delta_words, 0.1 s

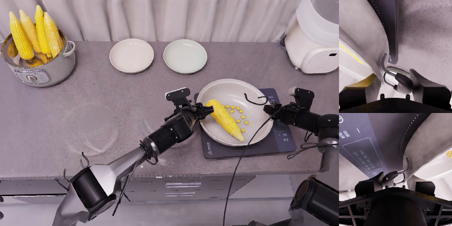R 388 735 422, -29 70 65, -93 -35 -4, 47. L 98 729 412, 27 71 65, -91 41 -7, 46. Camera 847, 2 88 48, 100 -2 0

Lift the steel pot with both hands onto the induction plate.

R left 7 down 2 away 2 ccw 1 tipleft 3 close 42 L up 17 away 8 tipaway 5 cw 2 tipleft 1 close 45
